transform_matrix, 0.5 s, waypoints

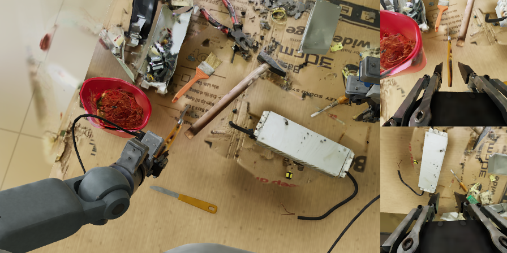R 504 -249 165, -1 8 -100, 100 9 -1, 39. L 336 182 58, 53 -17 -83, -31 -95 -1, 38. Camera 104 49 1192, 26 6 -96, 23 -97 0
right matrix: -0.087 0.996 -0.015 0.504 0.993 0.088 0.081 -0.249 0.082 -0.008 -0.997 0.165; gripper: 0.039
left matrix: 0.788 -0.309 0.533 0.336 -0.259 -0.951 -0.169 0.182 0.559 -0.005 -0.829 0.058; gripper: 0.038

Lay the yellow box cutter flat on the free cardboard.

right gripper: 0.040
left matrix: 0.787 -0.310 0.533 0.337 -0.258 -0.951 -0.171 0.181 0.560 -0.003 -0.829 0.027
